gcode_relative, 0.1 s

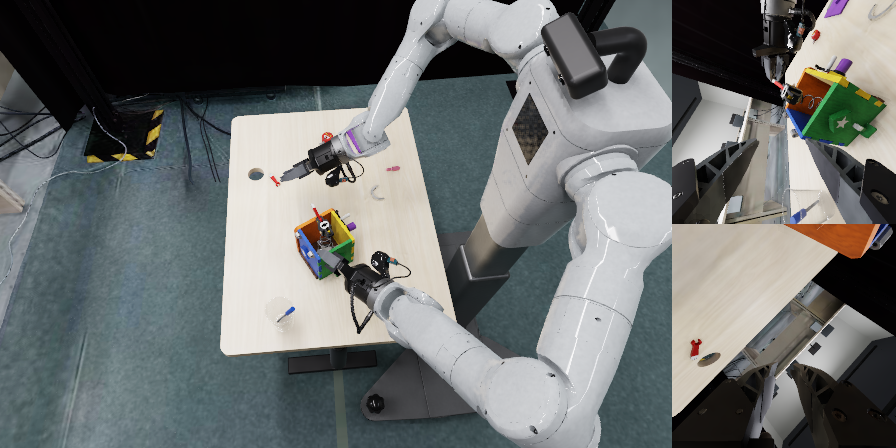R 512 -220 155, 91 19 -38, 15 68 71, 23. L 414 43 178, 61 -72 -34, -47 2 -88, 59. Camera 428 470 1071, -4 -50 -86, -100 9 0

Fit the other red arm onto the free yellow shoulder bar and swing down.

T1 G91 G1 X7.3 Y-9.8 Z-20.9 A-1.8 B4.8 C-3.3 S23.4
T2 G91 G1 X0.0 Y0.0 Z0.0 A0.0 B0.0 C0.0 S60.2
